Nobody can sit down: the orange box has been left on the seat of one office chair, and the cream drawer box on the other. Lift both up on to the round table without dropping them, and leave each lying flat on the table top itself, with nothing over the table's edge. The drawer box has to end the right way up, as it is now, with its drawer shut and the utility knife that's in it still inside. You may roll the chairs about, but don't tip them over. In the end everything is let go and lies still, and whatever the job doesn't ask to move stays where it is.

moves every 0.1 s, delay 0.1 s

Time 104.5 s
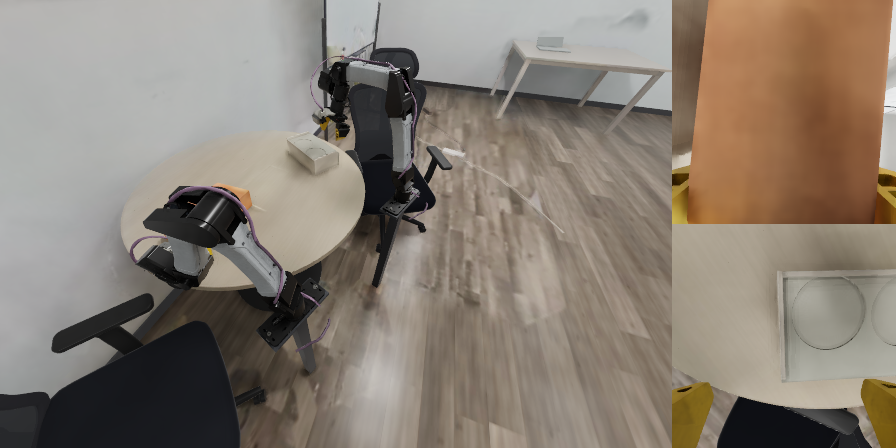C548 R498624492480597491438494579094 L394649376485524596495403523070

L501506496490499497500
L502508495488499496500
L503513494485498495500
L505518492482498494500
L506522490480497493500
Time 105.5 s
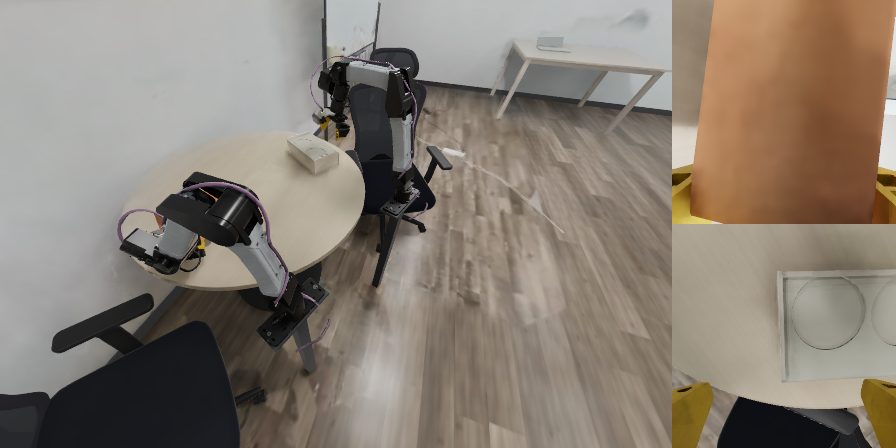C548 R498624492480597491438494579094 L393643377487539591501408540072

L508538480472493488509
L509540477470492488500
L509538472468491487514
L510535468467491488506
L512518465471493489510
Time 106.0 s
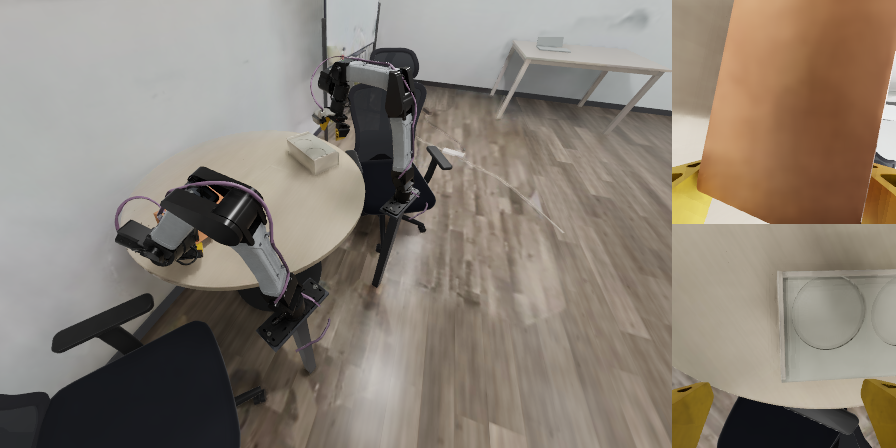C548 R498624492480597491438494579094 L392646374486558580495419558082

L510484475484500494506
L507461483493503498510
L508453485498503499505
L512460491501503497500
L514469496503504496500
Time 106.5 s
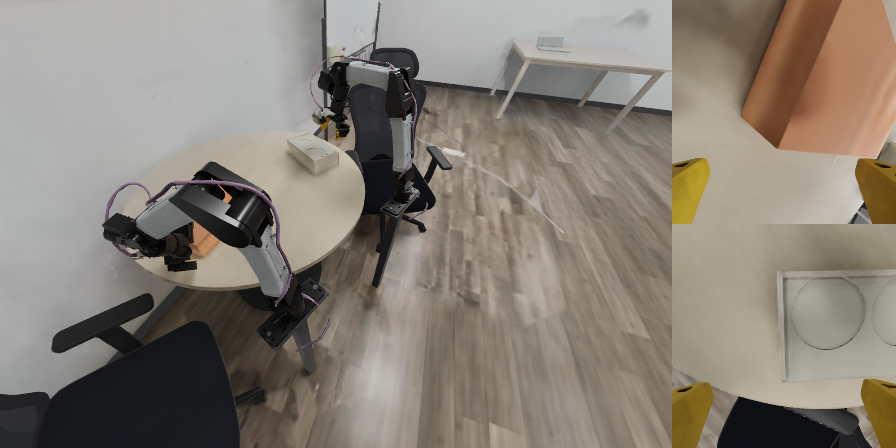C548 R498624492480597491438494579094 L393643363485579560486439578093

L513479502505504496500
L510485505506504497500
L507487507507503499500
L503486508508503500500
L501485509509503501500
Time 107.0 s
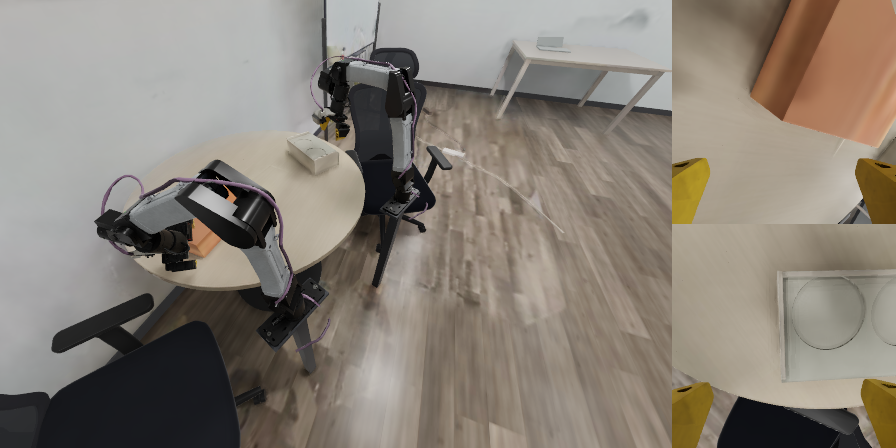C548 R498624492480597491438494579094 L396640360489582556484443580093

L501485509509503502500
L501486510509502502500
L502488509508502501500
L501492508507502500500
L501496506505502499500
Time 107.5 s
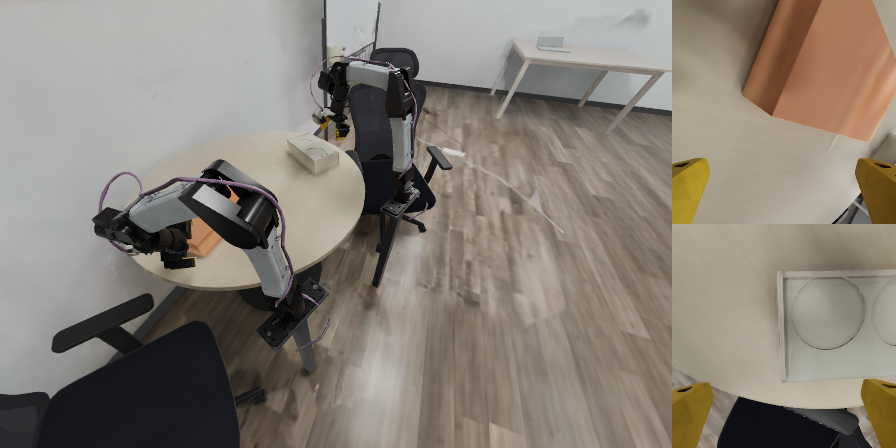C548 R498624492480597491438494579094 L396637361489580560486439578093

L500498504503501499500
L500500502
L500502501
L500503500
L500503500
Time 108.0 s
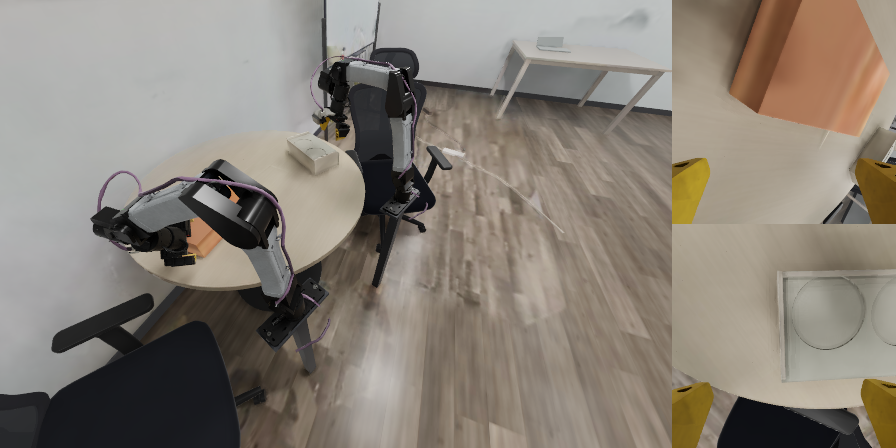C548 R498624492480597491438494579094 L396636363489577563488436576093

L500504500
L500504500
L500503500
L500503500
hold
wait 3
